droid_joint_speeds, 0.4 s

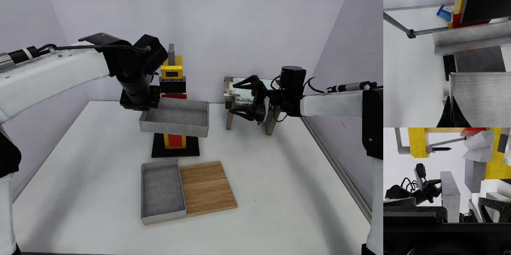R joints 11 122 88 22 -79 -102, 457 -137 240, -3 100 -4, -2 -4 -100, 95. L joints -38 115 119 -70 -18 -31, 400 145 238, 50 1 -87, -6 -100 -4, 2. Camera -85 3 589, 75 0 -66, 1 -100 1

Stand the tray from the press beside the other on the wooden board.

[0.00, 0.00, 0.00, 0.00, 0.00, 0.00, 0.00, -0.27, 0.16, 0.08, 0.24, 0.42, 0.75, 1.00]
